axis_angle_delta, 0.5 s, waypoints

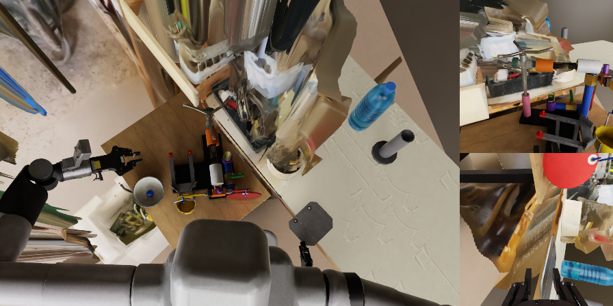R 112 -240 4, 95 13 -30, 30 4 95, 28. L 360 287 141, 32 -88 -35, -94 -34 0, 17. Camera 46 10 1223, 30 -1 -95, 3 -100 1

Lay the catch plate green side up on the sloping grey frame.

right position: 1.7 0.4 0.1; rotation: 0.23 -0.92 0.32 0.4; gripper: 2.7
left position: 0.0 0.0 0.0; rotation: -0.41 0.38 -0.83 0.1; gripper: 1.8
